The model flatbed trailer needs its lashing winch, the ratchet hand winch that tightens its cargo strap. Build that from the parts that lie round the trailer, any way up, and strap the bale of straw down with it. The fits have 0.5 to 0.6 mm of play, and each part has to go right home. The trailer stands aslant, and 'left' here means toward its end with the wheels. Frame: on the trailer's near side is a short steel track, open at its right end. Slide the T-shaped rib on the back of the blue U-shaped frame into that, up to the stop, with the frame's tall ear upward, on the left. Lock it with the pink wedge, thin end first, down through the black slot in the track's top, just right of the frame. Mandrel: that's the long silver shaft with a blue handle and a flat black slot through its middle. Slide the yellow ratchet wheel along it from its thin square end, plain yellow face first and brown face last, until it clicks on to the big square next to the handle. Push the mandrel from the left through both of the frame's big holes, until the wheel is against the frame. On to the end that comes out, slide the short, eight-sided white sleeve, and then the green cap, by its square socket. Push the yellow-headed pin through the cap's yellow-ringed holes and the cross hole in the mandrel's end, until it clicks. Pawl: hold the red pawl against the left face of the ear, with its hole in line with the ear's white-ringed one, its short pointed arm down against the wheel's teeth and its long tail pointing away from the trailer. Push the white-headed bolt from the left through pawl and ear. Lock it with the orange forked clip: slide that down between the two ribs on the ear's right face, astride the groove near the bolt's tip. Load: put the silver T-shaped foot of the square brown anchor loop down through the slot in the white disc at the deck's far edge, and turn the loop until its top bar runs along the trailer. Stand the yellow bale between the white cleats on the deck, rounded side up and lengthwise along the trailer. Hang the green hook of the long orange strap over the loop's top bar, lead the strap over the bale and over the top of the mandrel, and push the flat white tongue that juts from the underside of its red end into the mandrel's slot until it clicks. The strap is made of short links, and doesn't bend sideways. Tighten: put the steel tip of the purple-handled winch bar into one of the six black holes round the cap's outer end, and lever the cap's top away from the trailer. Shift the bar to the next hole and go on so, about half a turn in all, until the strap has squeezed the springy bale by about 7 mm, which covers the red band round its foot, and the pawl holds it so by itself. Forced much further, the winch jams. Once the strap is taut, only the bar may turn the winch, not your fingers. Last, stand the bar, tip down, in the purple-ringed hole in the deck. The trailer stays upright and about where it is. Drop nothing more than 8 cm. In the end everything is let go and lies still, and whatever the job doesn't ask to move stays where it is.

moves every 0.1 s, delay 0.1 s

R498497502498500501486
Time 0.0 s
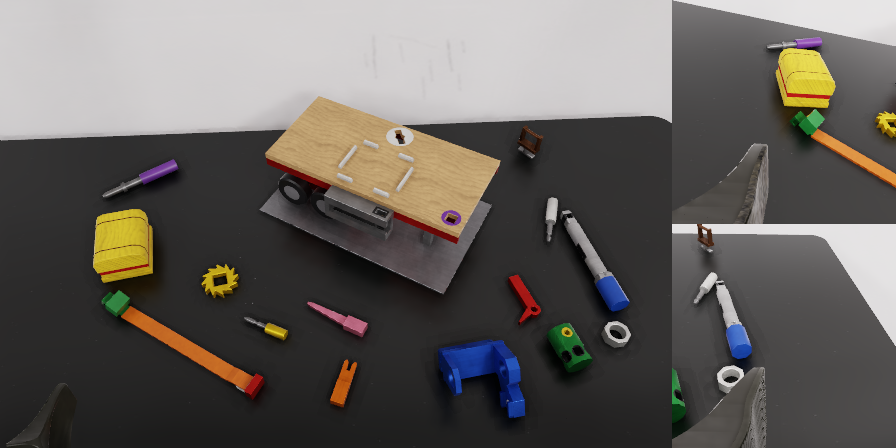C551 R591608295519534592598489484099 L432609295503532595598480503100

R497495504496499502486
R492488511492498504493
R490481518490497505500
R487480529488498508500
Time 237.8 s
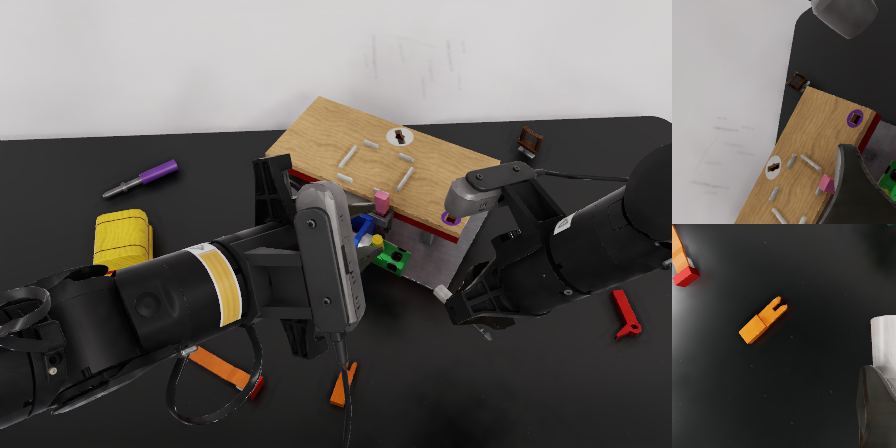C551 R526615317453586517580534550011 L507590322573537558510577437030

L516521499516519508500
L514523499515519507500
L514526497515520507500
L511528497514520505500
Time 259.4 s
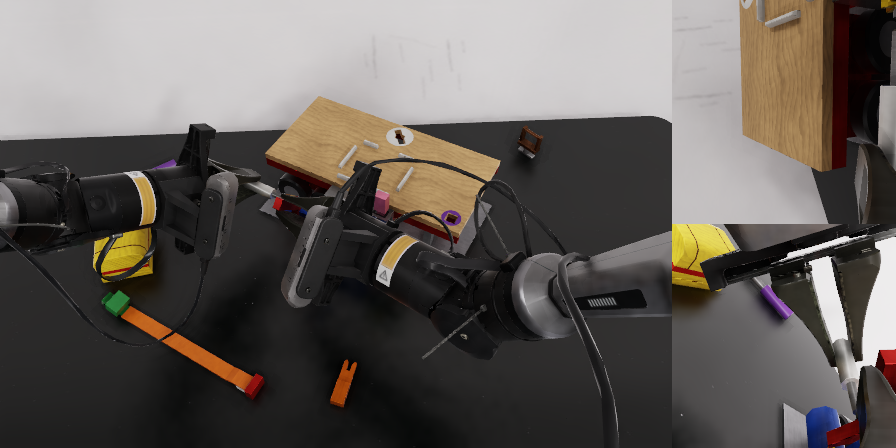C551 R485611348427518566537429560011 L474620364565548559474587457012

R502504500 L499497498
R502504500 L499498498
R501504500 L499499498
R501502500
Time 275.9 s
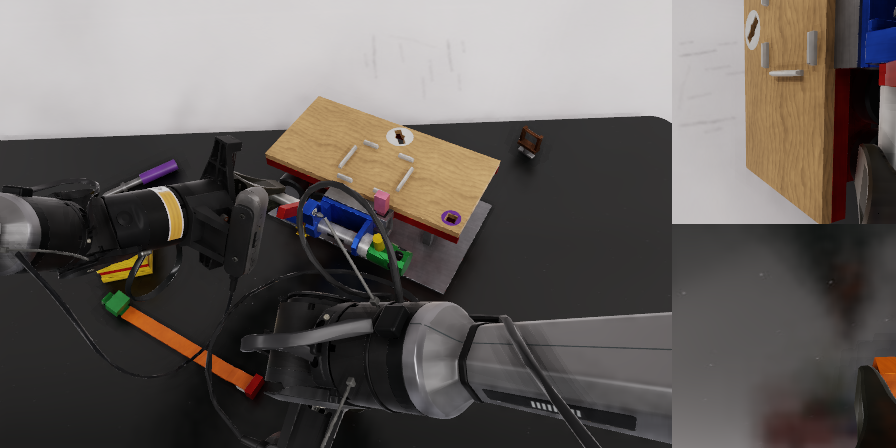C551 R501632310506593535409490541013 L482619359564547560475587457012

R514478516508515518490 L507499496
R512478516508515518490 L507499496
R511479515507515519490 L507499496
R510479514506515519490 L507499496
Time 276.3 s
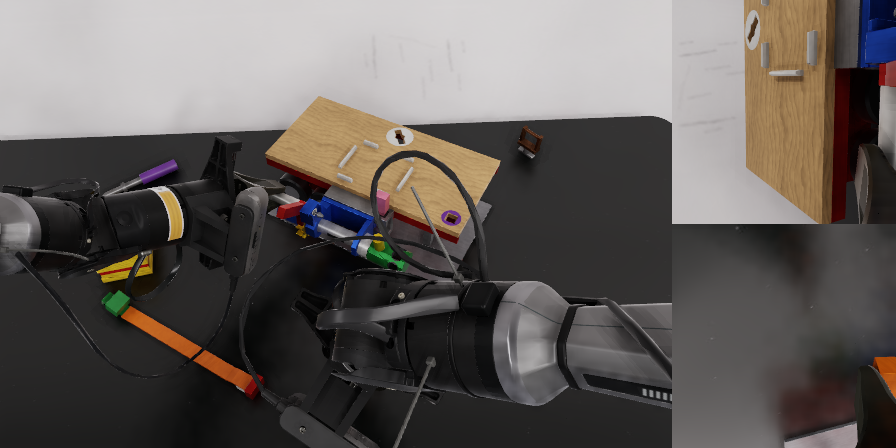C551 R505626315495591542421471554013 L482619359564547560475587457012

R509480513505514520490 L507499496
R508480513505514520490 L507499496
R507481512504514521490 L507499496
R506481512504514521490 L507499496
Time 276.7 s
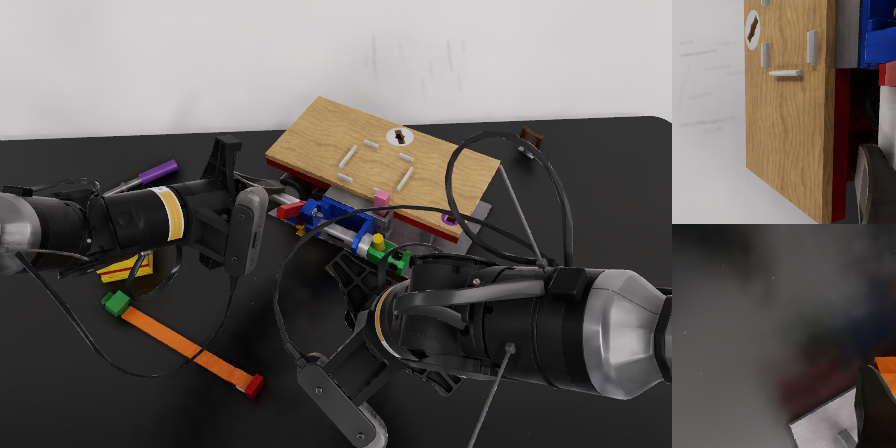C551 R508621319484586548439453564013 L482619359564547560475587457012

R504481511503513521490 L507499496
R503481510502513521490 L507499496
R502481510501512522490 L507499496
R501481510501512522490 L507498496
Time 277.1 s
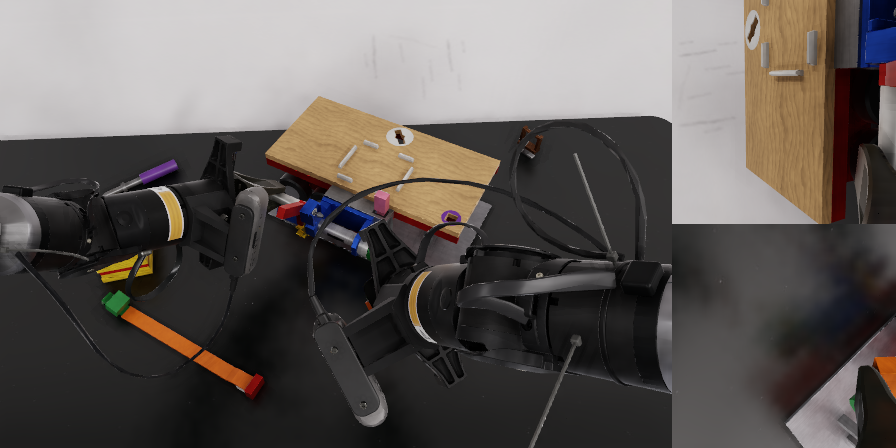C551 R509616322473581552461441571013 L482619359564547560475587457012

R499482510500511522490 L507499496
R498482509499511523490 L507499496
R496482510498510523490 L507498496
R495482510498510523490 L507499496
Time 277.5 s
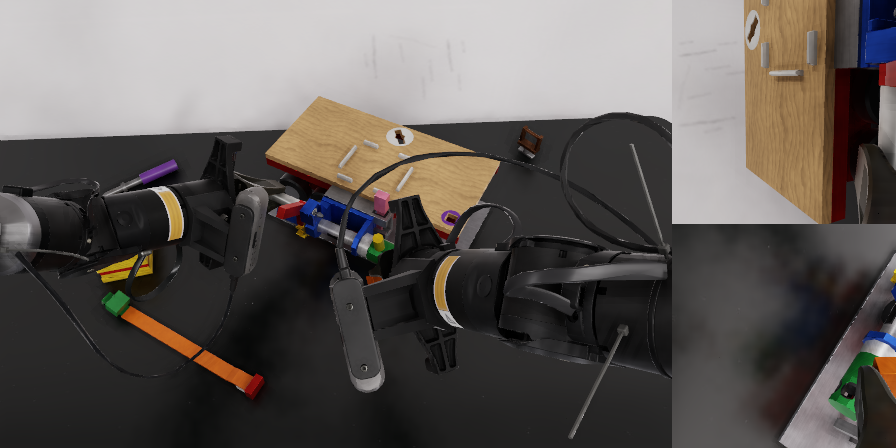C551 R509612326462574556486436575013 L482619359564547560475587457012

R493482510497509523490 L507499496
R492482510496508523490 L507499496
R490482511495507523490 L507499496
R489482511494507524490 L507499496
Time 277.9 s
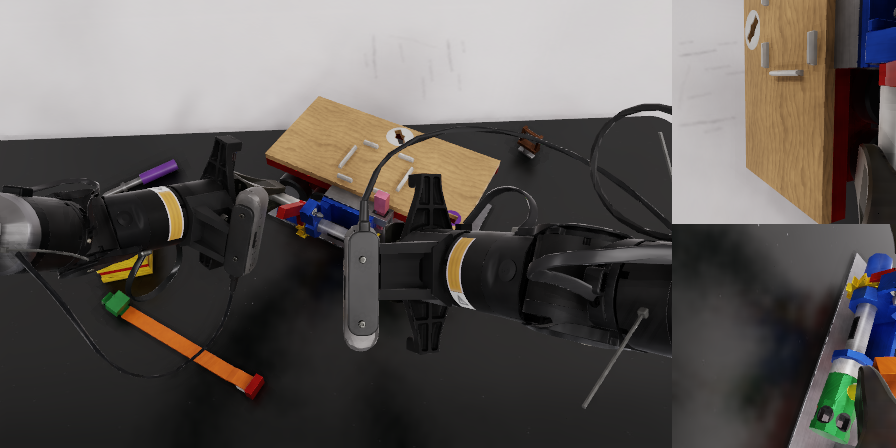C551 R506607330451565558508437577013 L482619359564547560475587457012

R488484512492507524490 L507499496
R488487513491506524490 L507499496
R486488514490505523490 L507499496
R485487516490504522490 L507499496
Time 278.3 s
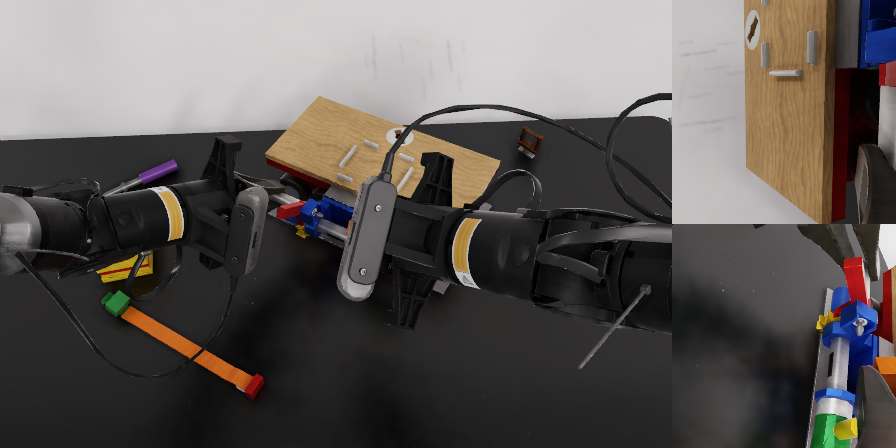C551 R503604334441557558530449581013 L482619359564548560475587457012

R484487517490503522490 L507499496
R484488517489502522490 L507499496
R485490517489501521490 L507499496
R485491517489501520490 L507499496
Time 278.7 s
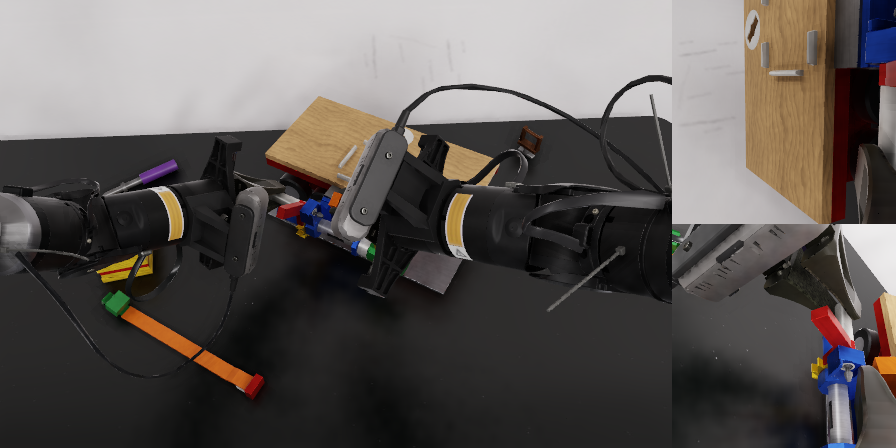C551 R499601340432548555545468584013 L482619359564548560475587457012

R487493516490500517490 L507498496
R488494514490500516490 L507499496
R490495513491500514490 L507499496
R491497512492499512490 L507499496
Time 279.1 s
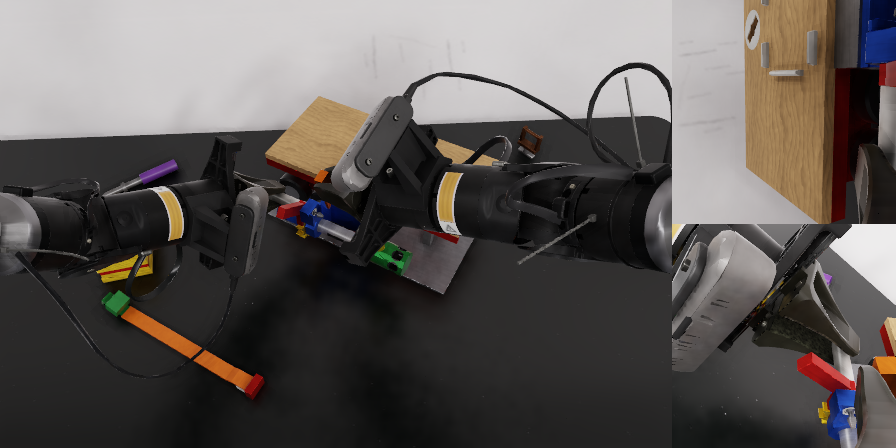C551 R495601346425542551550486585013 L482619359564548560475587457012

R492499510493499509490 L507499496
R493500508495499507490 L507499496
R495499504497499505490 L507499496
R497500502498499504490 L507498496
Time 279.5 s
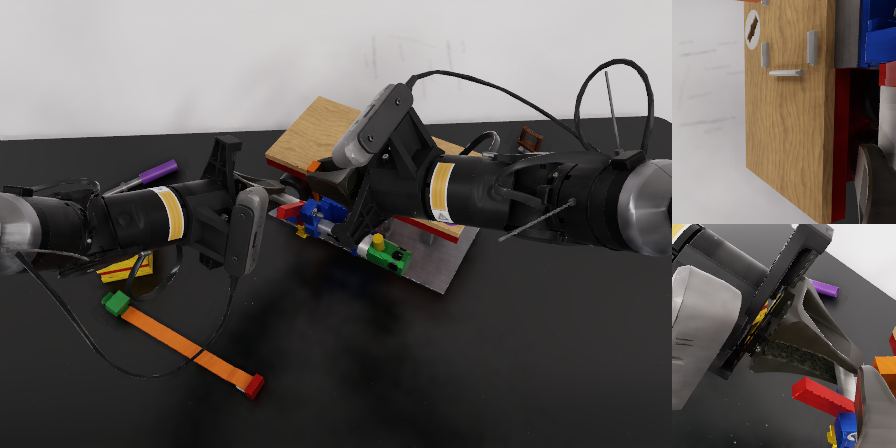C551 R494602349422539549551495586013 L482619359564548560475587457012

R498502502499499503490 L507499496
R498500502 L507499496
R498501501 L507498496
R498500501 L507498496
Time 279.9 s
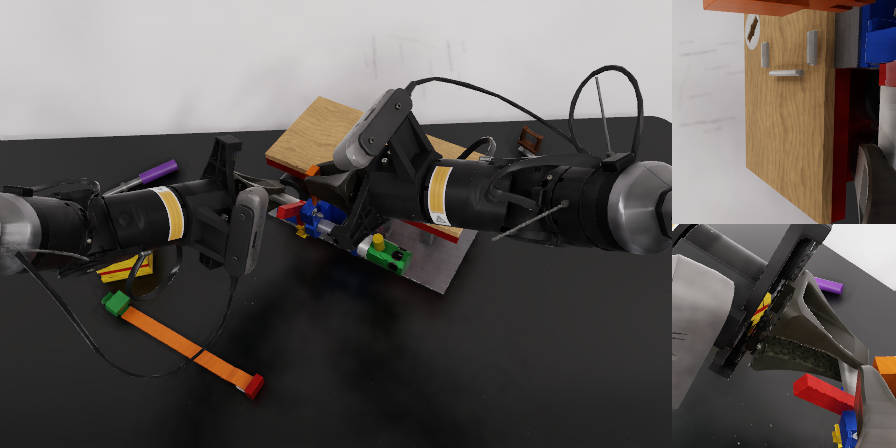C551 R493604349421539548551498586013 L482619359564548560475587457012

R498500500 L507499496
R499500500 L507499496
L507499496
R499498499 L507498496
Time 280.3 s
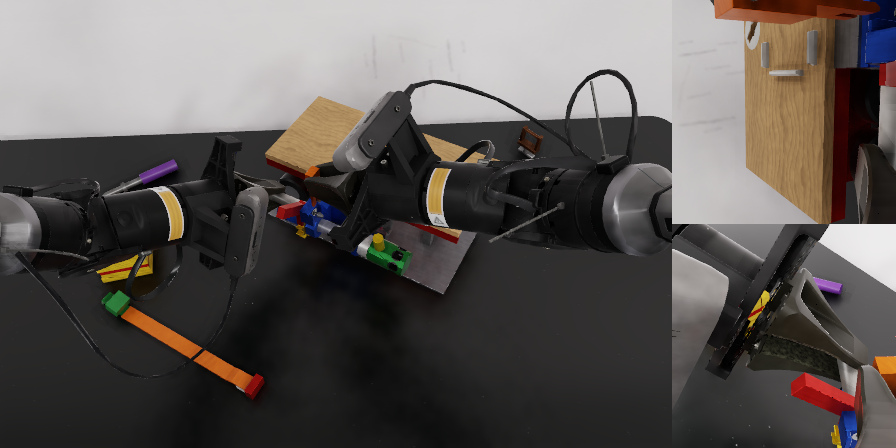C551 R493604350421538548551498586013 L482619359564548560475587457012

R499498499 L507499496
R499498499 L507499496
L507499496
L507499496
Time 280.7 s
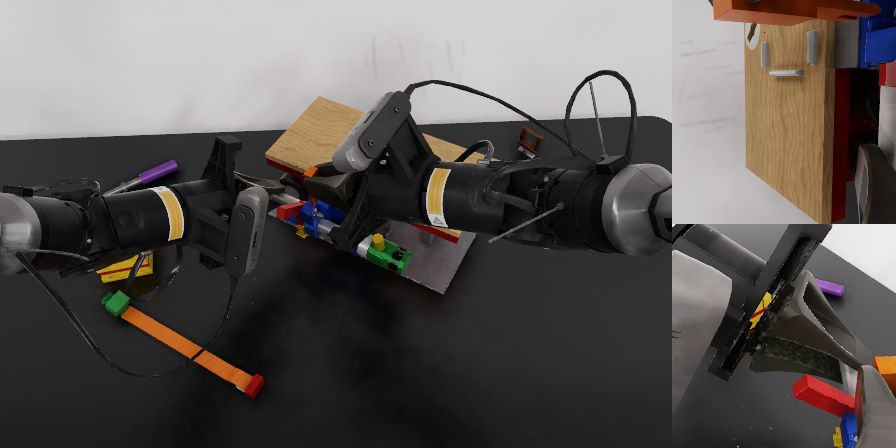C551 R493604350421538548551498586013 L482619359564548560475587457012

L507499496
L507499496
L507499496
R501502500 L507498496
R501505501500500501490 L507498496
R502507501 L507499496
R502509501501501501490 L507499496
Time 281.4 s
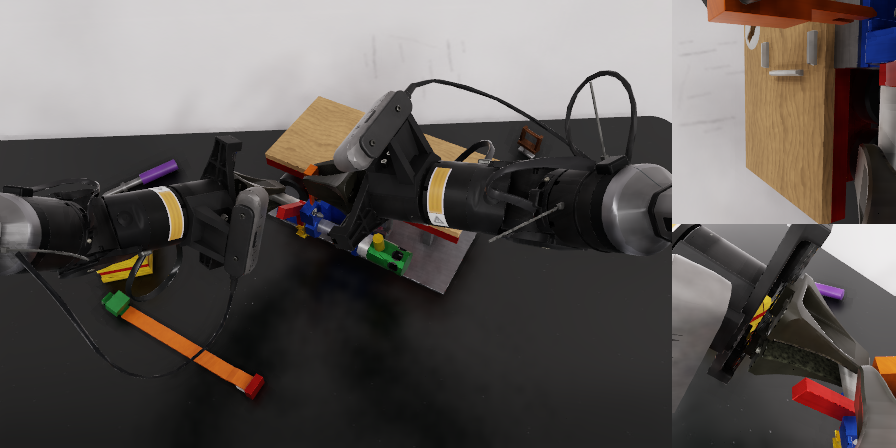C551 R493604350420536548551498586013 L482619359564548560475587457012

R502507500 L507498496
R501505499 L507499496
R500503498 L507499496
R500503498 L507499496
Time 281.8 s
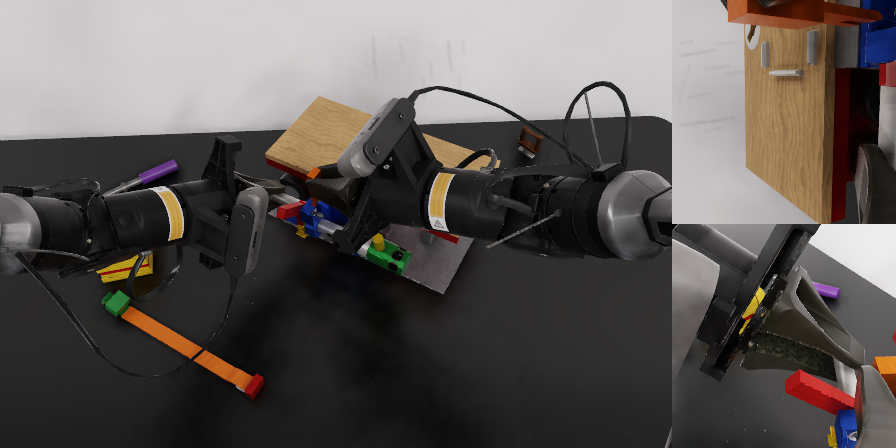C551 R494605351420535549552497586013 L482619359564548560475587457012

R500503498 L507498496
R499503498 L507499496
R500502498 L507499496
R499502499 L507499496
R499501499 L507498496
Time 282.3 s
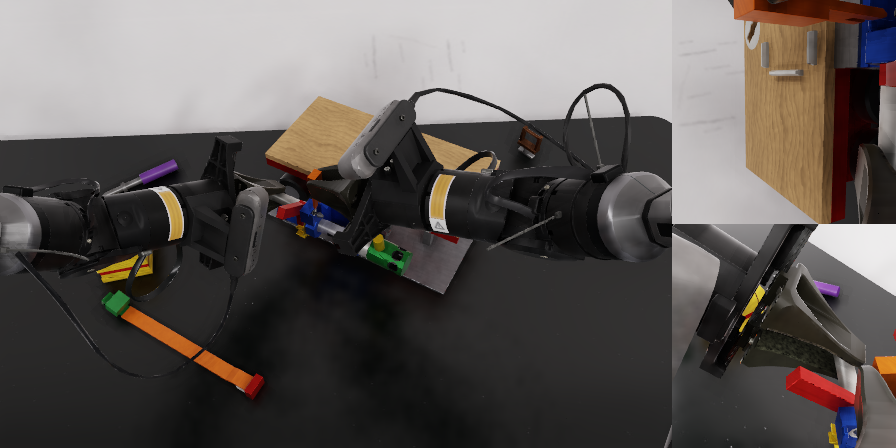C551 R494606350420536549552497586013 L482619359564548560475587457012

L507499496501503499490
L507499496
L507498496
R499499499 L507499496
R498499498 L507499496
R499499498 L507499496
R499500499 L507498496501503499490
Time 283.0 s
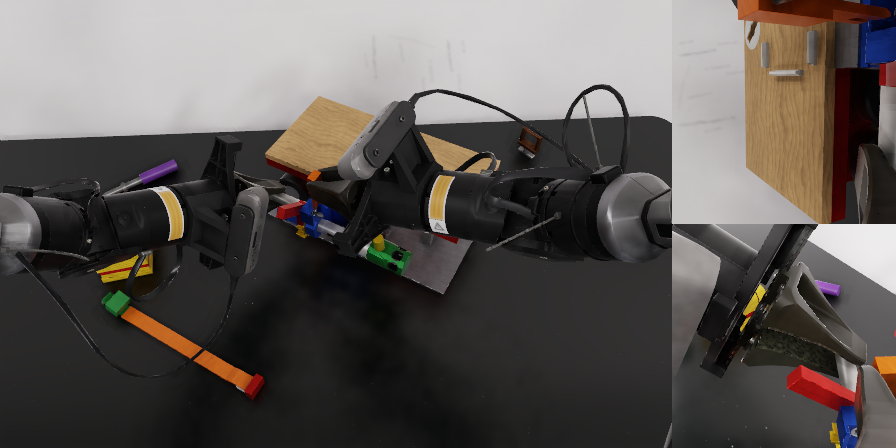C551 R493606350420536549552498586013 L482619359564548560475587457012

L507498496
L507499496
L507499496
L507499496
L507499496
L507498496
R501501500 L507499496
R501502500 L507499496
R501503501 L507499496
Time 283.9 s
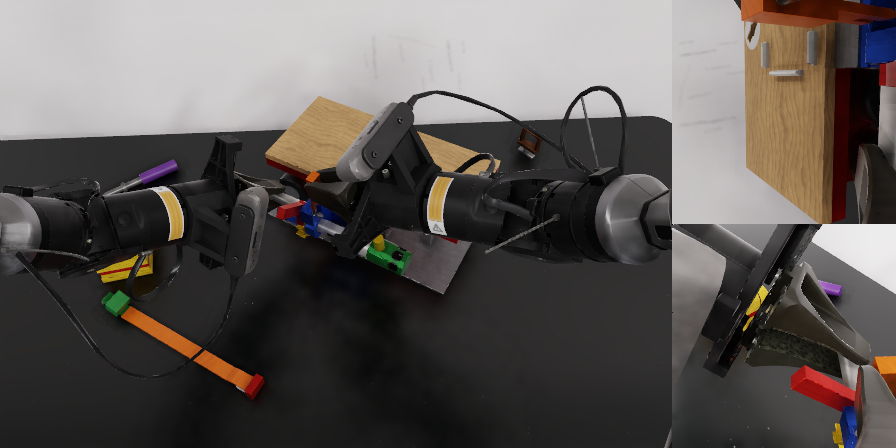C551 R493606350420536549552497586013 L482619359564548560475587457012

R501504501 L507498496
R500506501 L507498496
R499509500 L507499496
R498510500 L507499496
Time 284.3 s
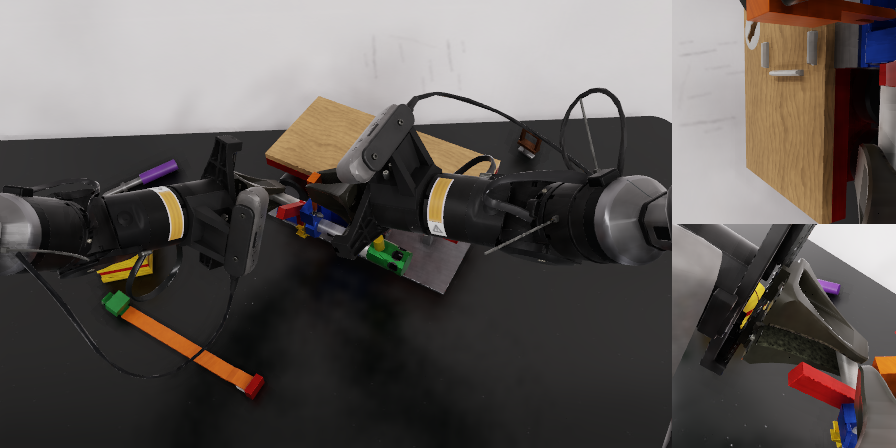C551 R493607350421535550552497585013 L482619359564548560475587457012

R499512500 L507498496
R500511500 L507499496
R500509500 L506499496
R499508500499499501490 L506499496
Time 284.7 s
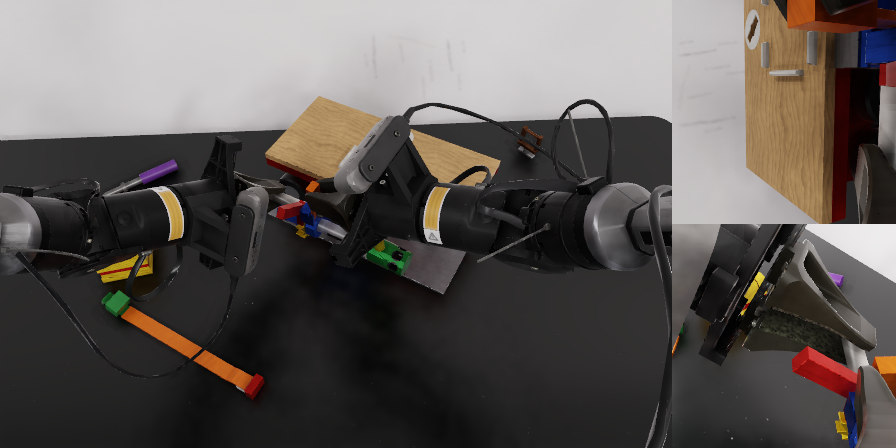C551 R493610350421536549552497586013 L482619359564548560475587458012

R499505500 L506499496
R500503500 L506499496
L506499496
L506498496
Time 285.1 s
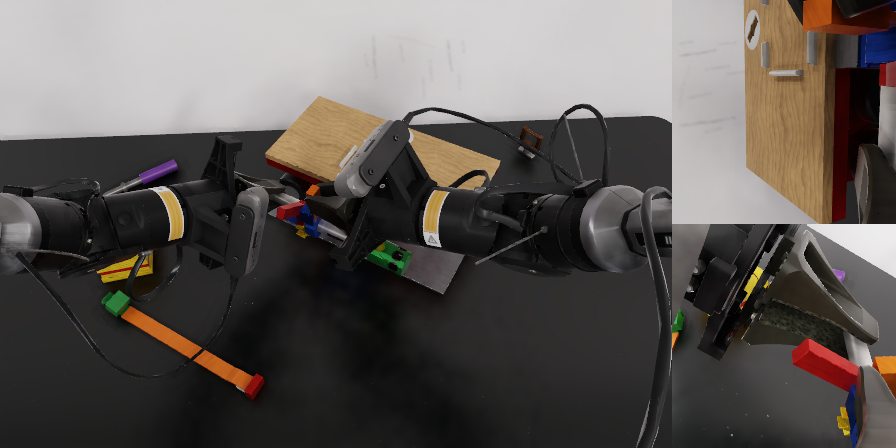C551 R493611350421536549552497586013 L482619359564548560475587458012

L507498496
L507499496
L506499496
L506499496
L507499496
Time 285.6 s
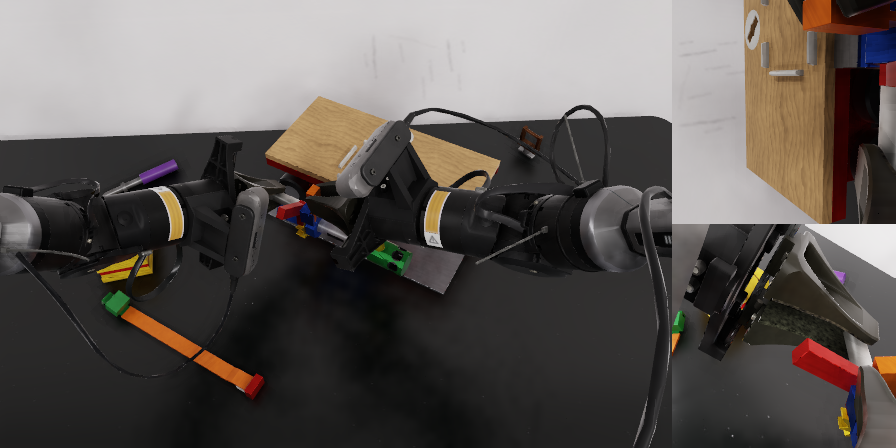C551 R493611350420536548551498586013 L482619359564548560475587458012

L507499496
R503511499498500497490 L506498496
R506520498496501494490 L506499496
R508526498495501492490 L506499496
R510532497495502490490 L507499496
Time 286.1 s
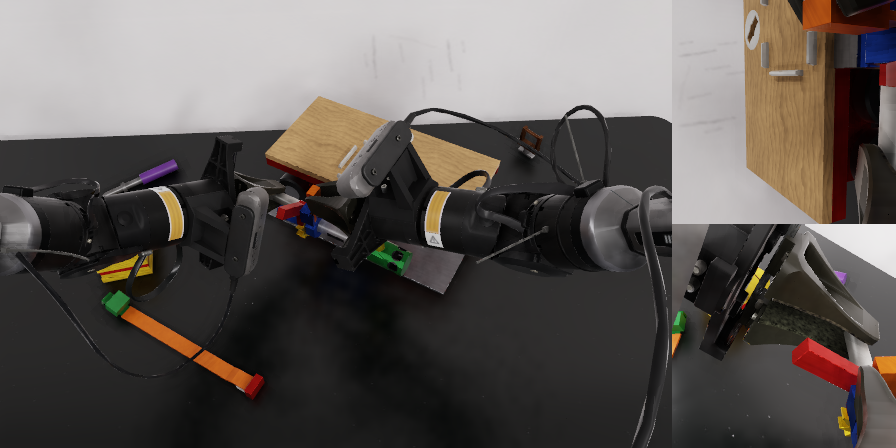C551 R493611350420536548551498586013 L482619359564548560475587458012

R509531497495502490490 L507498496
R508530497495502491490 L506499496
R508529497495502492490 L507498496
R509529498495502492490 L507499496
R505517499497501495490 L507498496
R501506500499501499490 L507499496
R500502500500500500490 L507498496
R499499500500500500490 L507498496
L507498496
L506499496
L506498496
L507498496
L507498496
L506498496
L506499496
L506499496
L503499498500501499490
L500500501500499500490
R501500501500501500514 L501500500500500500514
R501500501500501500510 L501500500500500500513
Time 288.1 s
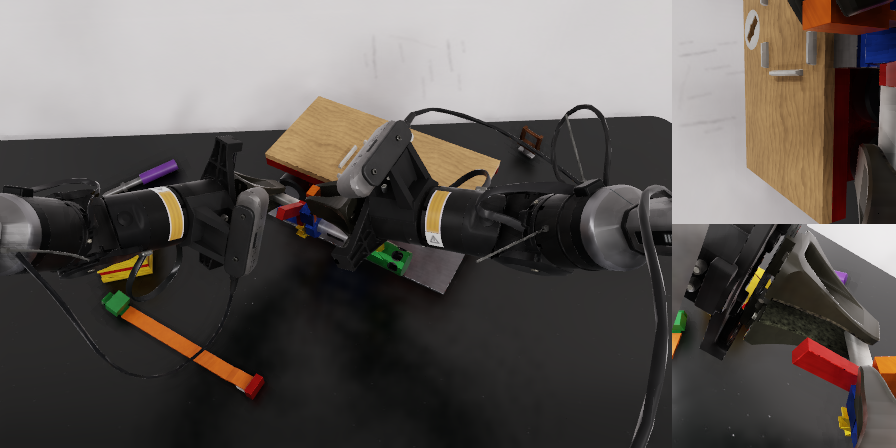C551 R493611350420536548551498586014 L482619359564547560475587458013

R500500501500500500507 L501500500500500500510
R500500500 L492502504
L486503506499496502500
L486503506499496502500
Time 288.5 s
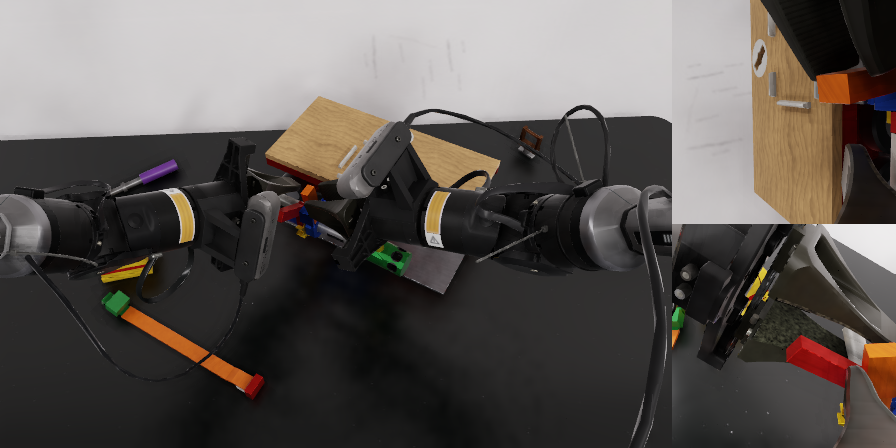C551 R493612350420536548551498586022 L486618357567546558475588459023

R502497498 L485502504499496502500
R505496497 L485500500500497502500
R511493494501500500500 L484496495
R518489493501501500500 L483494490
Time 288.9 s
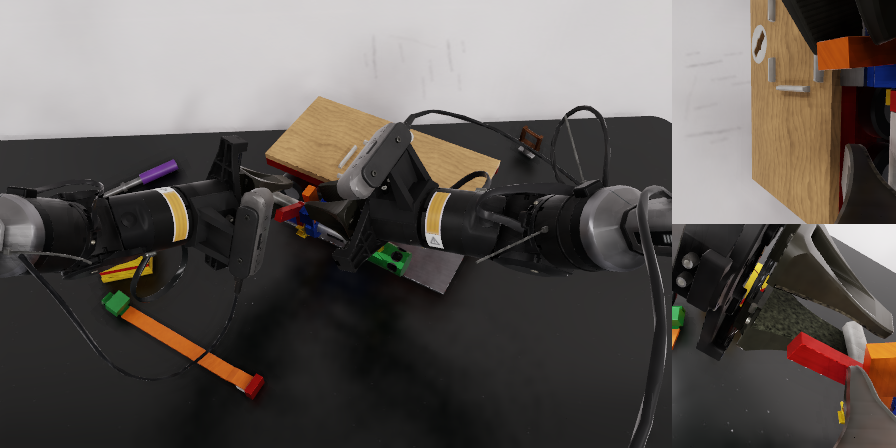C551 R494613349420537548551498586022 L483618358566546560476588458023

R529482498503505498500 L485494489
R536478504505508497500 L488495490
R541479511507511495500 L493498493
R544482516507514493500 L496500495
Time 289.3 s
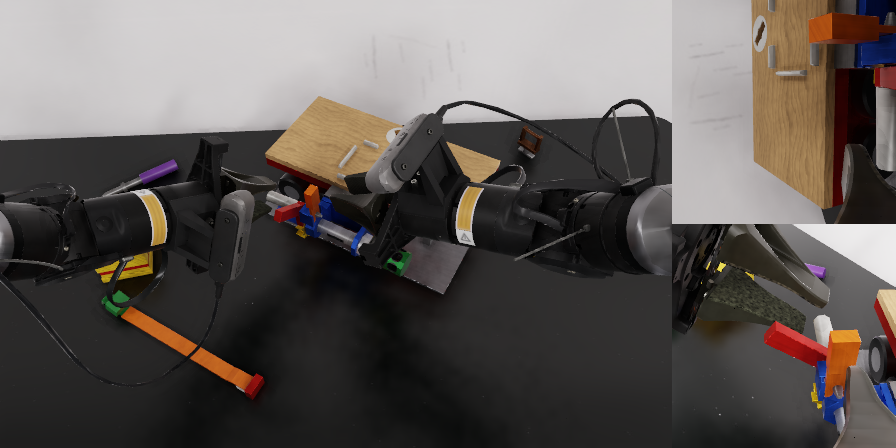C551 R503607350425537554556493583022 L479616355565547560475588458023

R539485517506514493500 L497501497
R540487517505514493500 L497501498
R542487517504515492500 L497500498
R541489515503514492500 L498500498
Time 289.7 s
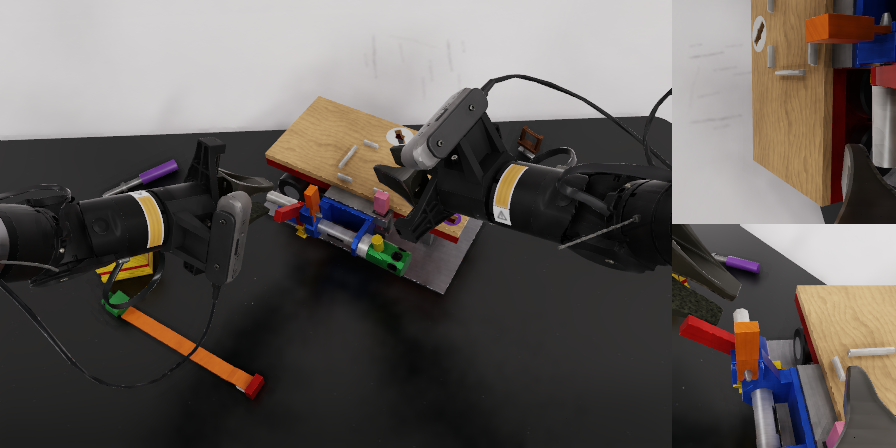C551 R515602355436539567566483573022 L479616355565547560475588458023

R543489515503515492504 L498500498
R545490514502515492500
R543491513502514492500
R545492511500514492500
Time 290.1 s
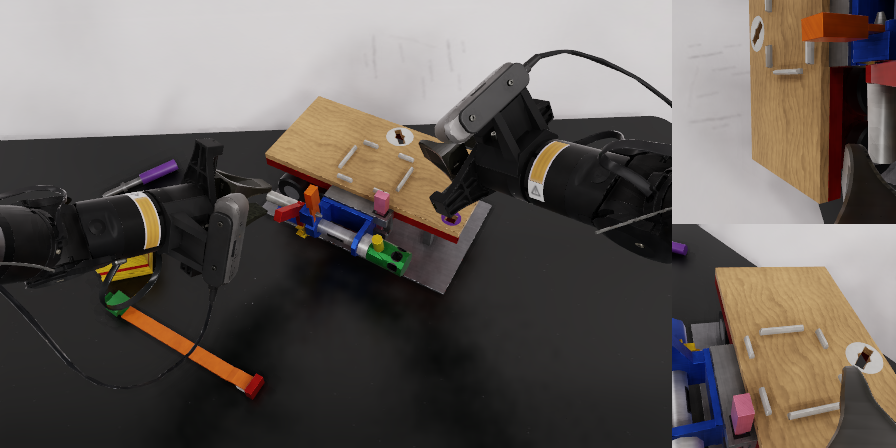C551 R528599360451542576575475562026 L478616355565547560475587458023

R546493510499515491500
R545493510499514491500
R545493510498514491500
R546492510497514492500
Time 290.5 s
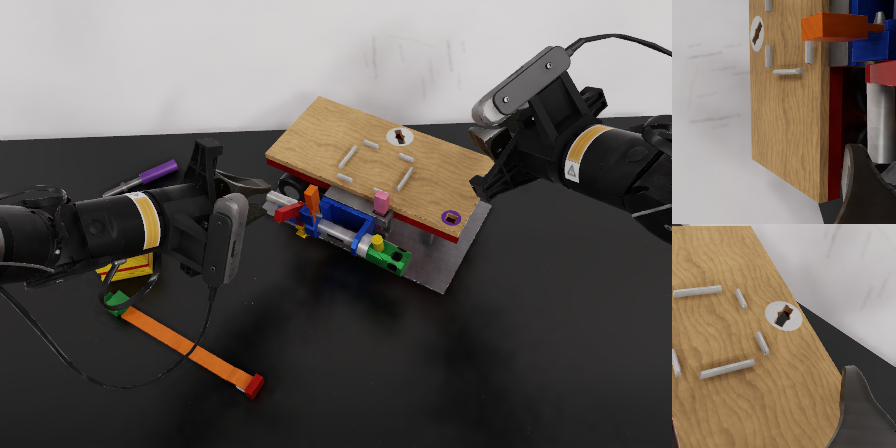C551 R542599363467548581580469551026 L478616355565547560475587458023

R543491509497513493500
R544493509494513493500
R545496510492513492500
R539497508492511493500
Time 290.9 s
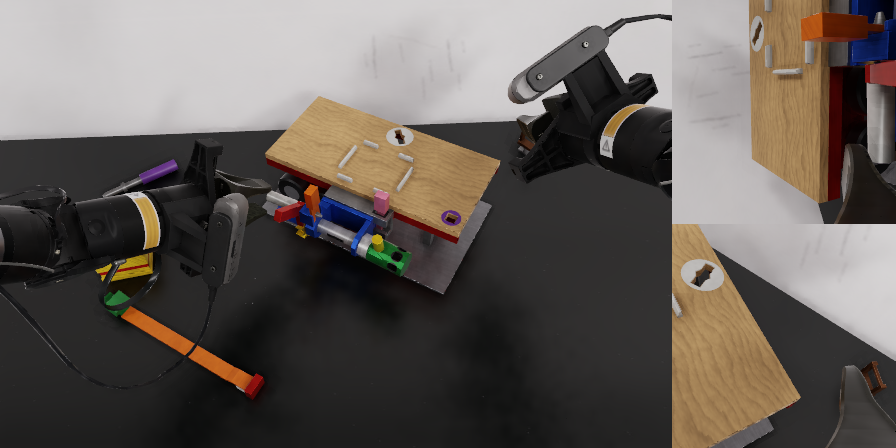C551 R555598366484556582584464541026 L478616354565547560475587458023

R539503510488510494500
R539510512484509495500
R529510509487506497500
R523515511485503499500
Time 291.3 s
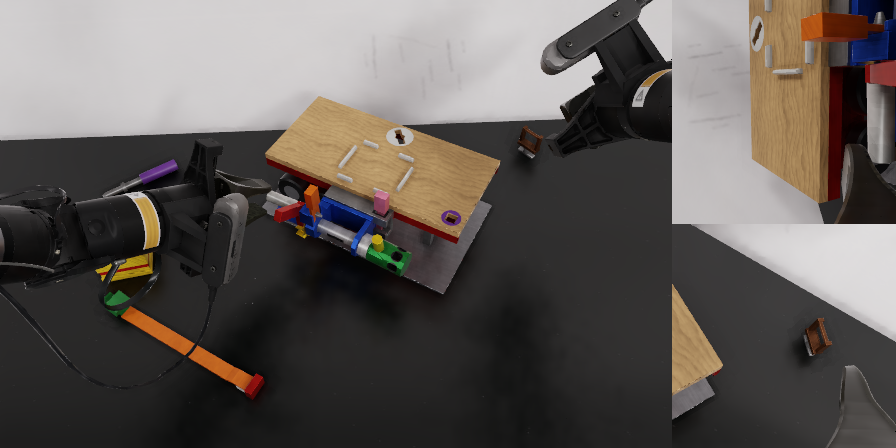C551 R567599370496567574586464537026 L478616354565547560475587458023

R521519516482501500500
R517525523479498503500
R512529525479495505500
R504531525481491508500
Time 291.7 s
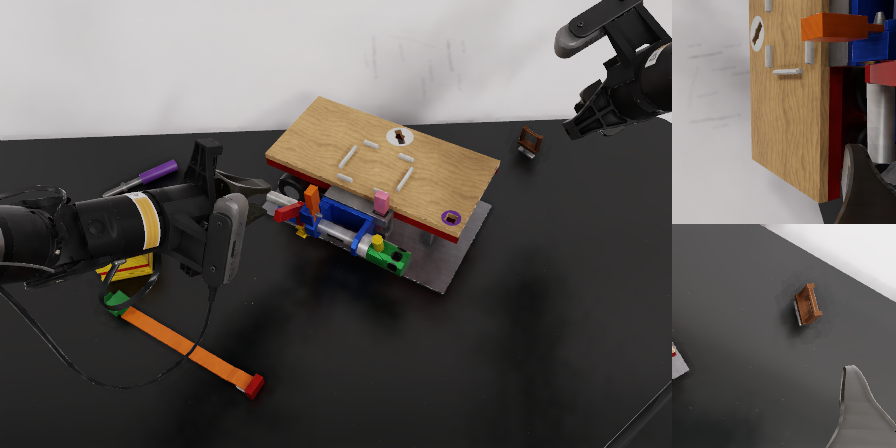C551 R572607377494580559586474544026 L478616354565547560475587458023

R500528523485489509500
R498522519489490508500
R497518515492491507500
R497514512495492506500
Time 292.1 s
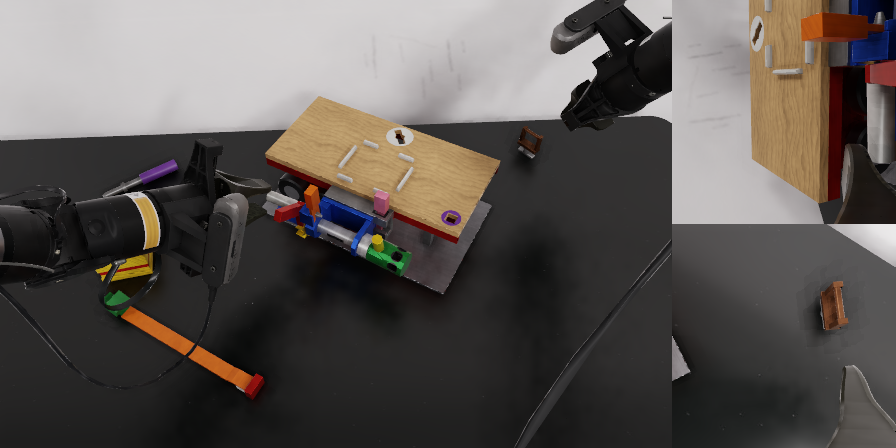C551 R572616384481587546582489556026 L478616354565547560475587458023

R498512509496493505500
R499509507497495504500
R499507506498496504500
R500504504498497503500
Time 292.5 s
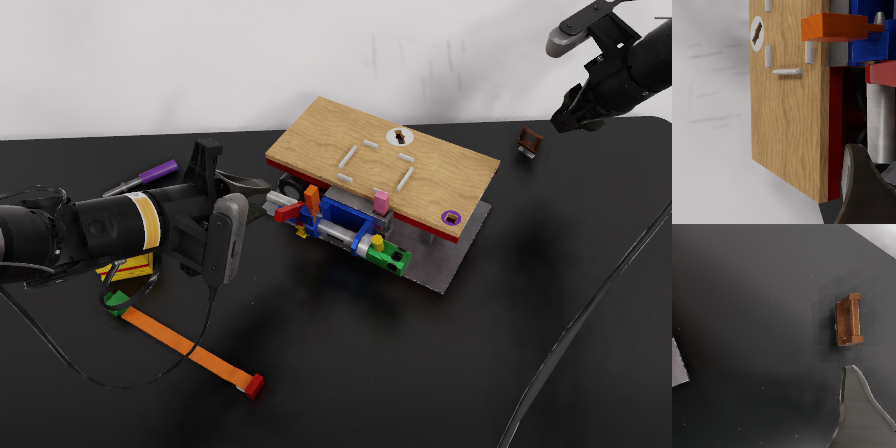C551 R571620387474587541579495561026 L478616354565547560475587458023

R500504504499497503500
R500504504499497503500
R500505504499497503500
R501504503499497503500
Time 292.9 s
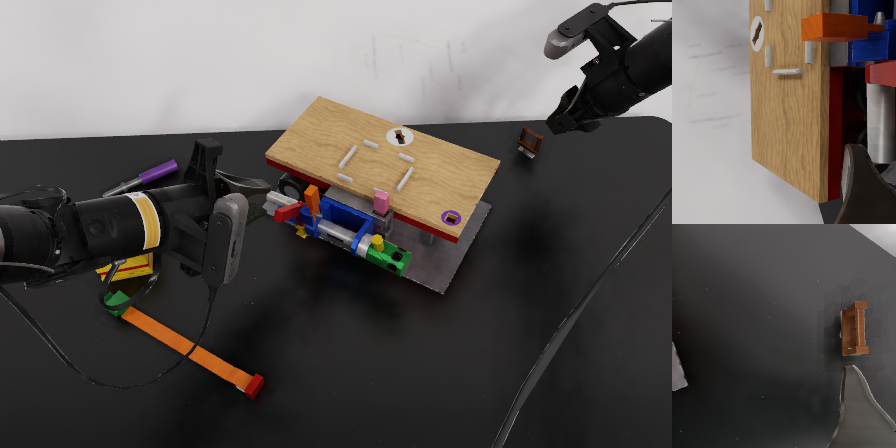C551 R570622389470587539577498564026 L478616354565547560475587458023

R501501501
hold
R501498500
R501498500
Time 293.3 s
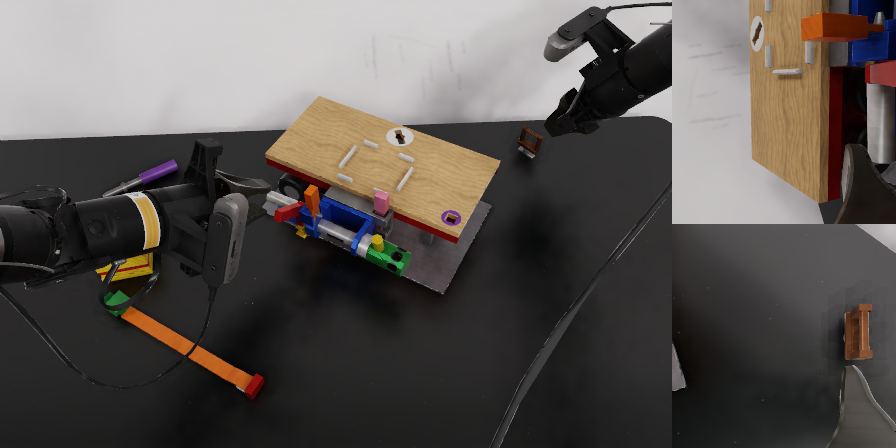C551 R570623389469587538576499565026 L478616354565547560475587458023

R502498500
R502498500
hold
hold
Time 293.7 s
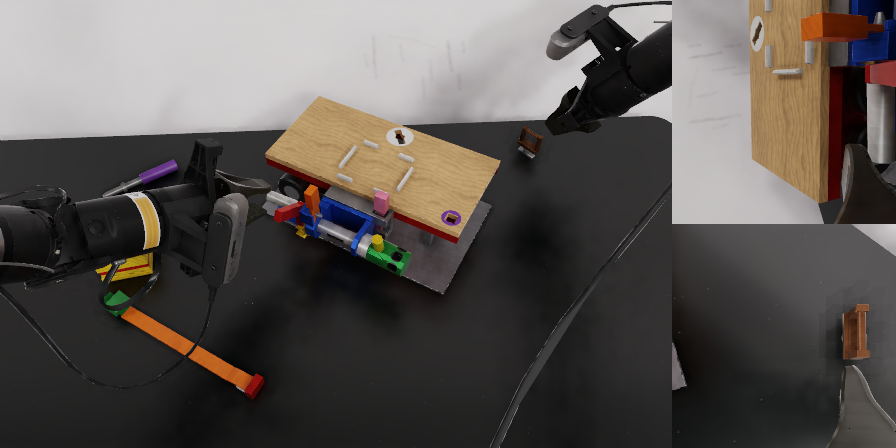C551 R571622389468587538576500565026 L478616354565547560475587458023

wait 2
R498505501500501500500
R497509502
R495517505500503499500
R494522507500503499500
R493522506500503499500
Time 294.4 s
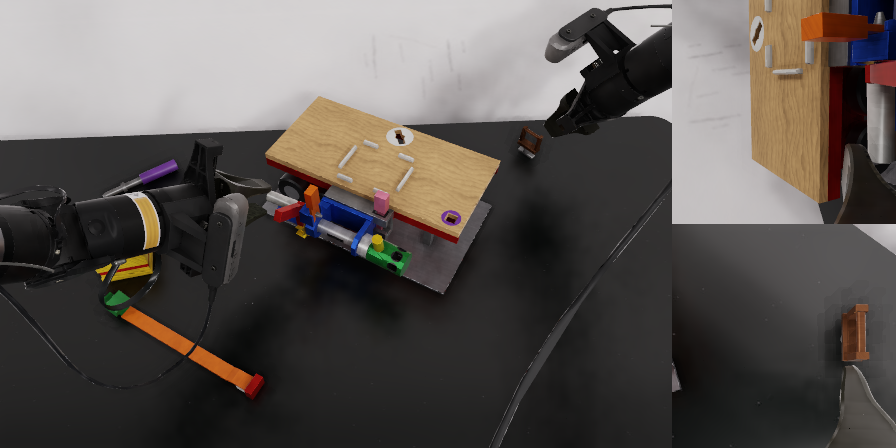C551 R570625390468587539577500564026 L478616354565547560475587458023

R494520505
R496516505
R497514504
R497512505
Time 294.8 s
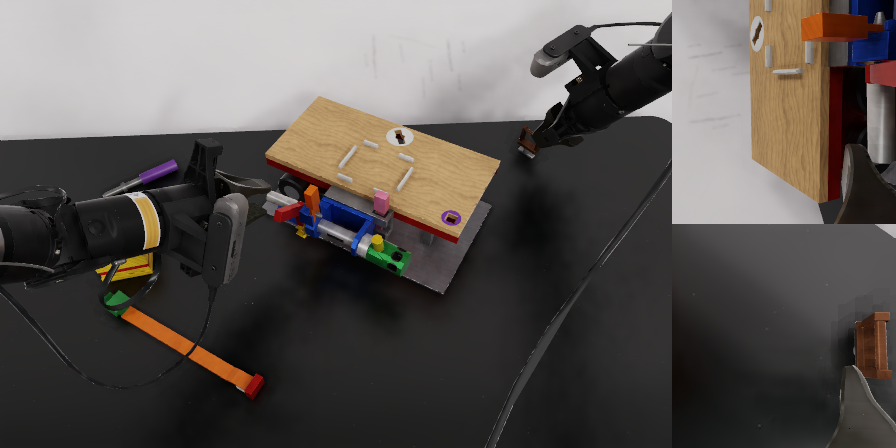C551 R568631391469587538577500563026 L478616354565547560475587458023

R497509505
R497508505
R496507506
R497505506
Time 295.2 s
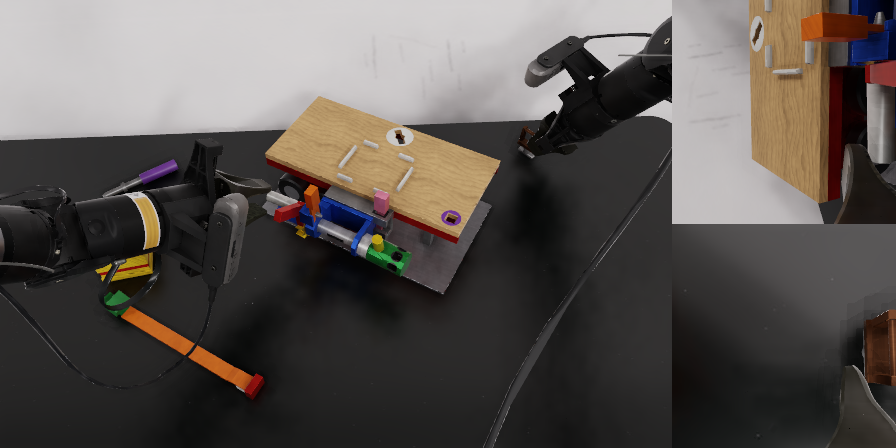C551 R568635392469588537577501563026 L478616354565547560475587458023

R497503505
R498500504
R498499504
R498498504
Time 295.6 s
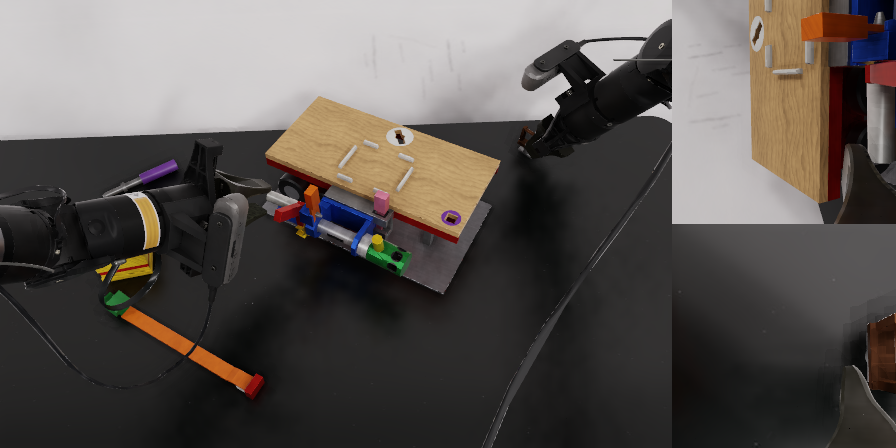C551 R568636392469588537577500563026 L478616354565547560475587458023

R498499503
R498499503
R500500501501501500473
R501500500500501500473
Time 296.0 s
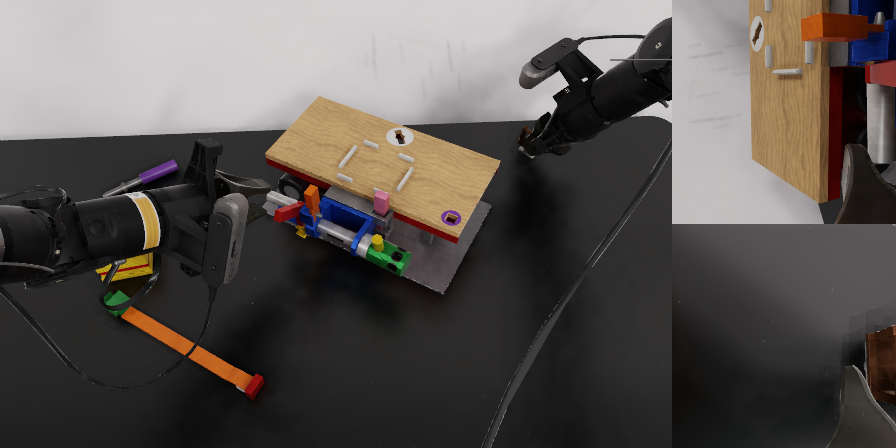C551 R567635393469587539578499563012 L478616354565547560475587458023

R501500500500500500487
R500501499499500500494
R501501499499500500494
R500501499499500500494
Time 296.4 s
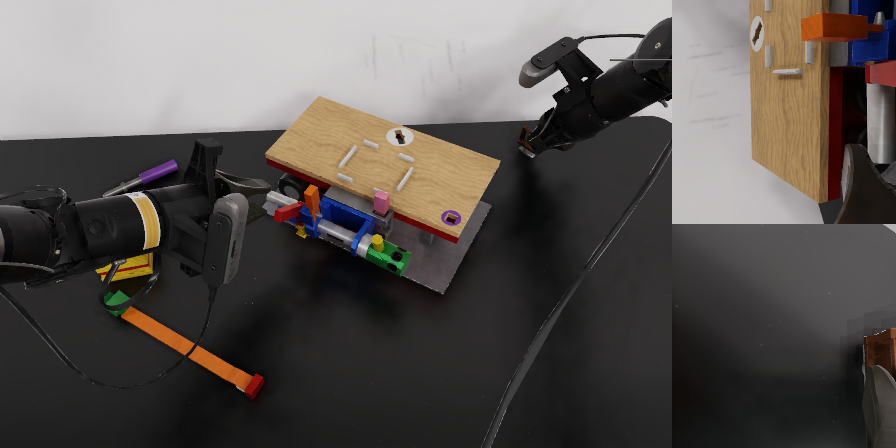C551 R567635393470587539578499562006 L478616354565547560475587458023

hold
hold
hold
hold
R500497499
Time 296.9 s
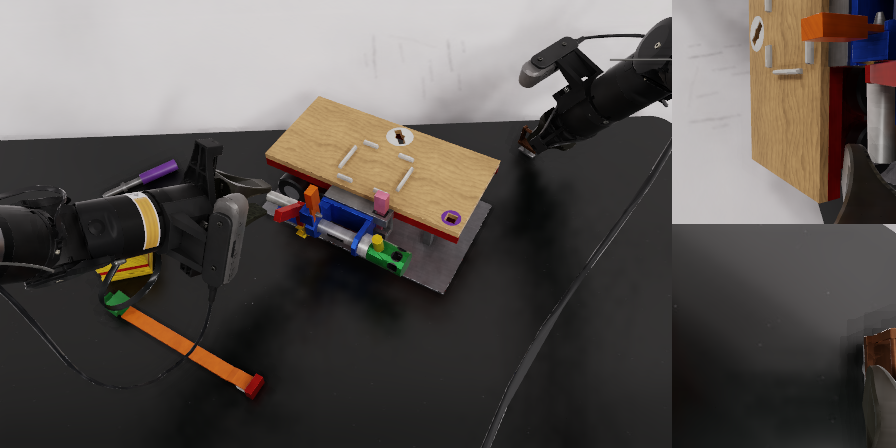C551 R567635393470587539578499562006 L478616354565547560475587458023

R500493499
R495481498500502500494
R490471497501503500494
R477457494501507500494
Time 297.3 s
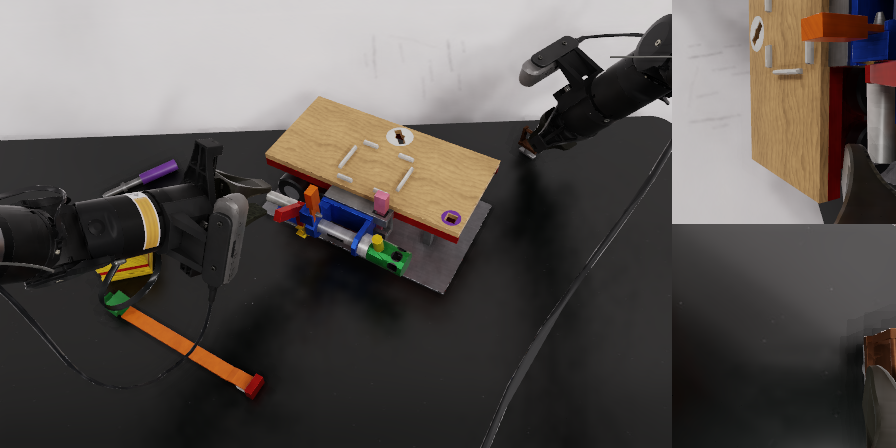C551 R567633393471588538579500561006 L478616354565547560475587458023

R466448492502509501494
R455447488502512501494
R449450485501514501494
R452461484501514501494
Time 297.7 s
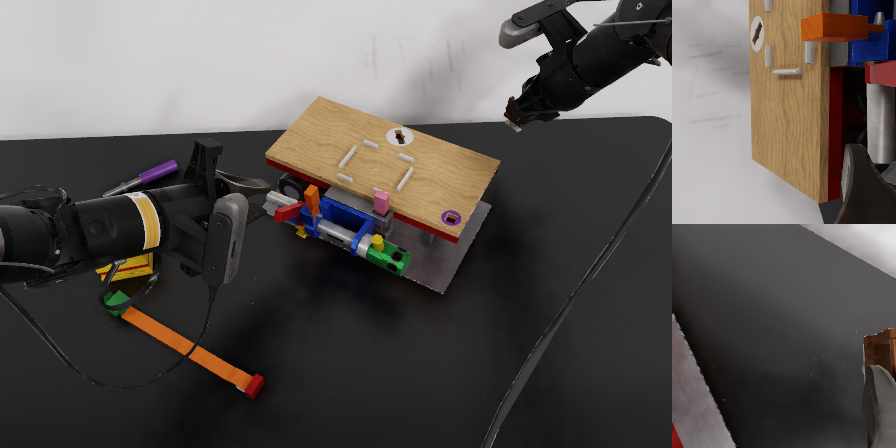C551 R554617390475587542586499551006 L478616354565547560475587458023

R457470485500514501494
R462474487501513501494
R477482492501510501494
R475483492502510501494
